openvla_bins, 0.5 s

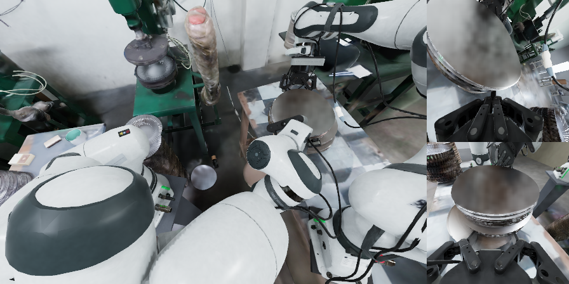R 378 -199 784, -4 95 30, -99 -9 14, 90. L 355 9 637, 72 -6 69, 67 -22 -71, 1. Camera 708, -10 -49 -87

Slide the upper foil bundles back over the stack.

128 128 128 128 128 128 255 128 128 128 128 128 128 1
